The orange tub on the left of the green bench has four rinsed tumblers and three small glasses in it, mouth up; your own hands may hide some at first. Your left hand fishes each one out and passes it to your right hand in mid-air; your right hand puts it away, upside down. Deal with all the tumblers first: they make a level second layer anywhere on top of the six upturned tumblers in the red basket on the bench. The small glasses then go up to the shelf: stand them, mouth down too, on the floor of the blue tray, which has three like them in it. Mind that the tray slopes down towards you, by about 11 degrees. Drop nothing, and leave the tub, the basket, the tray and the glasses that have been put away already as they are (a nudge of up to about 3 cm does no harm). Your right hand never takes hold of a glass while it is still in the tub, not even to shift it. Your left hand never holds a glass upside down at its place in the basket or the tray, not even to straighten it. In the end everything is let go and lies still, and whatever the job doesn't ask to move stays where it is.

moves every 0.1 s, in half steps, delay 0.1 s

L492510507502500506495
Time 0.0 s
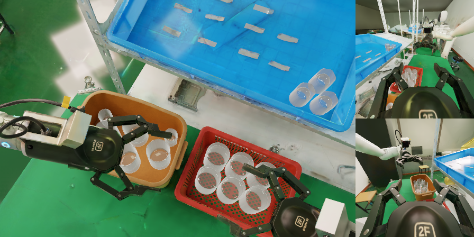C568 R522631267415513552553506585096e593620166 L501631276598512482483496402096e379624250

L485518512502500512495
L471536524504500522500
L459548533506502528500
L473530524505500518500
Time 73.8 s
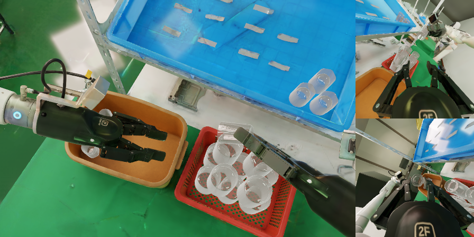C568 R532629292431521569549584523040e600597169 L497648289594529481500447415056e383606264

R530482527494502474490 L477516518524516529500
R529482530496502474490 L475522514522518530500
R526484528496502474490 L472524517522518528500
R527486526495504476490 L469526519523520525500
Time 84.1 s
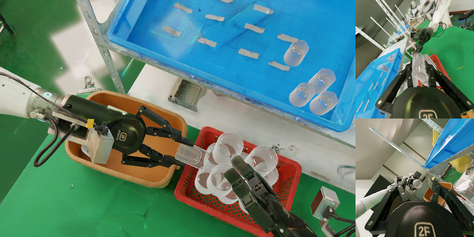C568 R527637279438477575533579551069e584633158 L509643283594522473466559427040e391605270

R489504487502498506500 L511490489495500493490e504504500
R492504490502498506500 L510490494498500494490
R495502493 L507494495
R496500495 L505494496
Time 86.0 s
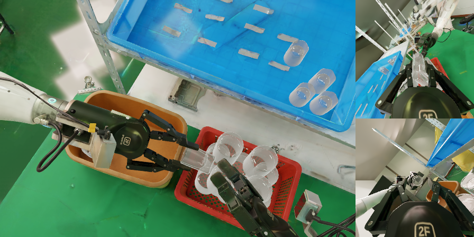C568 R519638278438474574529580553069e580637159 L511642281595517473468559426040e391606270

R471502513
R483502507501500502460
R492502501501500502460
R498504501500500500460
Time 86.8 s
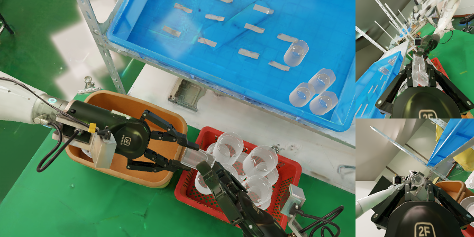C568 R514639281439473574529580553038e578640160 L511642281595517473468559426040e391606270

L498500501499500498521
L498500501499500498521
L501500502500500500519
L500502500501500502506
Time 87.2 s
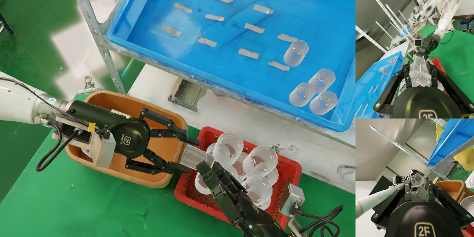C568 R514639281438473574528580553038e578639160 L511641281595516473469559426057e391606270

L497504499
L496506500
L496506501
R511500496 L481508507
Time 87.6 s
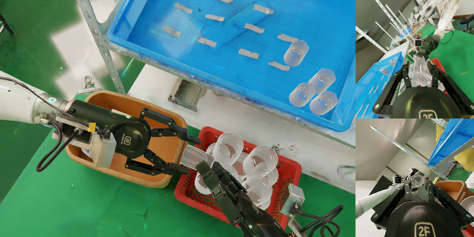C568 R514639281438473574528580553038e578639160 L511640281595516473469560426060e391606270

R522498491 L465508516
R530494501496502491490 L449516522497496508500
R530486512495502482490 L440522523493490516500
R523488510497500486490 L454520520495490515500
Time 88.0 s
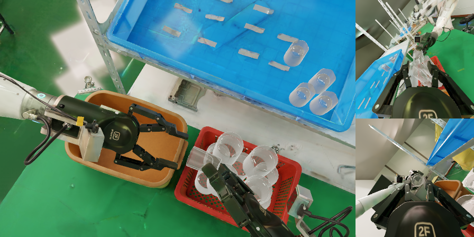C568 R518638280437477574531580552038e581636159 L504642285595519475468557424060e390605269

R519490521493498483490 L458524519495486519491
R517486532490496474490 L455534517491480527491
R524478540492496469490 L447538525491476531493
R524482540490494468490 L449536524491476531500
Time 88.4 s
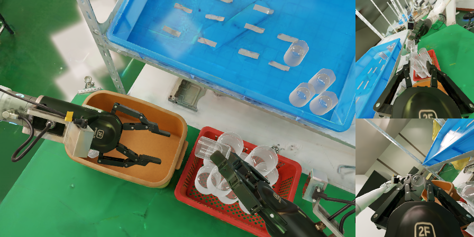C568 R521634285433490573541577548038e590624161 L496647288593533484469547417052e380598263

R525482542490494468490 L451534523491478531500
R528478545491496467490 L451536523491478531500
R527480543491496467490 L451536523492480533500
R528478545491498467490 L451536523490482536500
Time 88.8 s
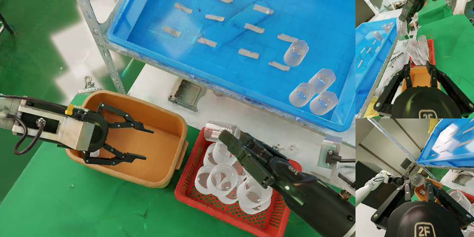C568 R526631293430512570555571543038e597609169 L487653292585552494474532409051e372589257

R529478547490500468490 L451534523492486535500
R527476547490502468490 L452536521493488537500
R521474543492502469490 L453540516493490537500
R518476540492502469490 L453538516496490538500
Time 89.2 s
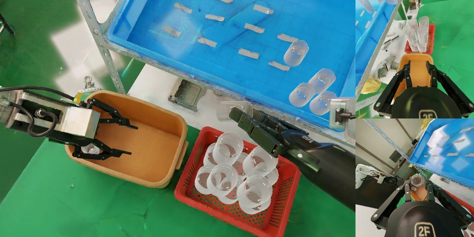C568 R531626302435533568570561537038e600593179 L477660296570571498479518404051e374582258

R515476539490504468490 L452540514494490539500
R515476537490506468490 L452538514496492538500
R511476534494506468490 L450538515496490538500
R509480533494506468490 L450538515498488539500
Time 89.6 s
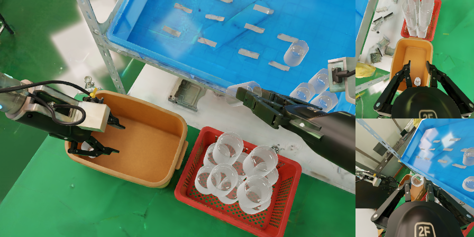C568 R534622310447552567583547529038e598577189 L468667299549587499484508402051e382574265

R503482531494506468490 L450538515498486539500
R503480531493506466490 L452538514497486537500e562476534
R503484529493506466490 L452536514497484536500e566482532
R501484530496506467490 L453538512497482536500
